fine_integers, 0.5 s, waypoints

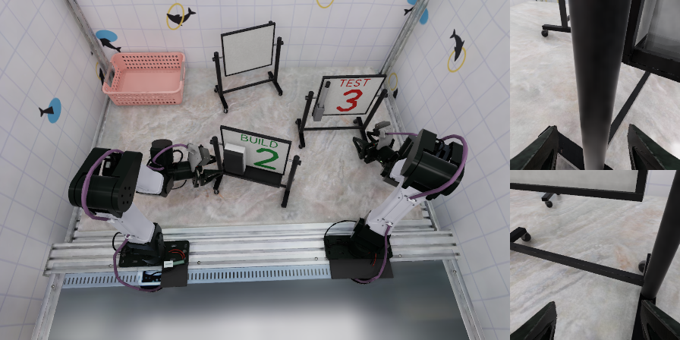R 360 -378 72, 87 39 -29, 40 -92 -5, 59. L 258 116 79, 28 -92 -27, -96 -29 2, 48. Camera -200 29 881, 48 -3 -88, -4 -100 2
36049,-37845,7225,-22824,-4311,-16761,5931,25832,11638,7912,16528,-12084,12377,4787

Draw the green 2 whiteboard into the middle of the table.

36392,-37618,7852,-22626,-4830,-16994,5838,25672,11635,7826,16500,-12119,12485,4736
